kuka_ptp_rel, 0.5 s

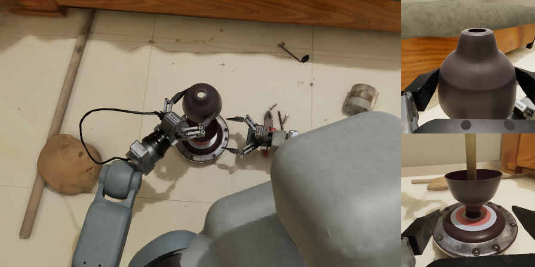R joints -65 58 -18 64 23 44 -26, 327 -23 124, 50 86 -11, 86 -50 0, 100. L joints 82 -40 -16 -117 -35 -6 31, 367 43 416, 47 -88 -11, -88 -47 1, 92. Camera 53 156 1364, 23 -8 -97, -34 -94 0

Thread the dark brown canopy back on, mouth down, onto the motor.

R: PTP_REL {A1 2.20, A2 4.23, A3 -0.18, A4 -1.90, A5 -2.33, A6 -2.33, A7 1.08}
R: GRIP(100.7)
L: PTP_REL {A1 -0.02, A2 0.03, A3 0.01, A4 -0.03, A5 -0.10, A6 0.08, A7 -0.05}
L: GRIP(78.0)
